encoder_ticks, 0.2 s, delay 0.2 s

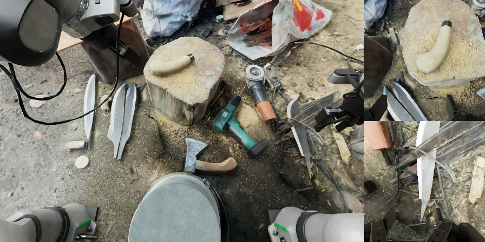R joints -8 -29 -6 -160 -6 123 -10, 300 -466 184, -13 0 -99, 0 -100 0, 66. L joints -25 -22 1 -144 -8 145 21, 466 161 315, 33 -25 -91, -64 -77 -2, 89. Camera 70 -1 711, 43 1 -90, 2 -100 0
1958,1713,1978,223,1985,3446,1932,66,1760,1794,2064,409,1958,3693,2289,89

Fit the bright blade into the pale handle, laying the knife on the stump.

1952,1863,1984,265,1958,3472,1956,66,1708,1930,2070,526,1903,3701,2379,89
